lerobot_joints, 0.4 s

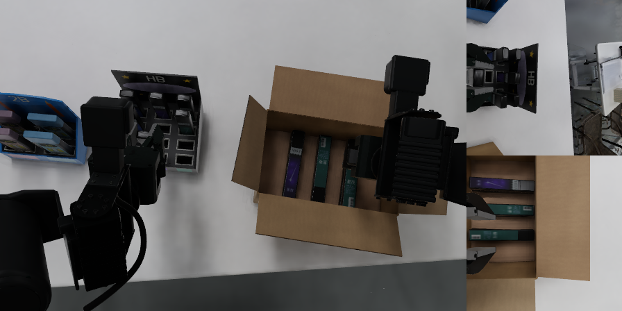R joints -68 -45 84 -91 -141 29 -68, 478 -178 126, 19 -3 -98, -16 -99 0, 35. L joints -52 53 -71 -116 99 21 62, 506 150 183, 71 -6 -70, -8 -100 1, 23. Camera 326 28 803, 24 -1 -97, 0 -100 0
{"right_j1.pos": -68.4, "right_j2.pos": -45.0, "right_j3.pos": 83.8, "right_j4.pos": -91.3, "right_j5.pos": -141.3, "right_j6.pos": 29.2, "right_j7.pos": -68.2, "right_grip.pos": 33, "left_j1.pos": -52.4, "left_j2.pos": 52.7, "left_j3.pos": -71.0, "left_j4.pos": -116.0, "left_j5.pos": 99.1, "left_j6.pos": 20.8, "left_j7.pos": 61.8, "left_grip.pos": 21}

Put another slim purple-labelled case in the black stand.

{"right_j1.pos": -67.8, "right_j2.pos": -44.6, "right_j3.pos": 84.2, "right_j4.pos": -90.6, "right_j5.pos": -140.4, "right_j6.pos": 29.0, "right_j7.pos": -67.2, "right_grip.pos": 32, "left_j1.pos": -53.2, "left_j2.pos": 51.5, "left_j3.pos": -71.2, "left_j4.pos": -114.1, "left_j5.pos": 99.1, "left_j6.pos": 21.7, "left_j7.pos": 61.5, "left_grip.pos": 10}
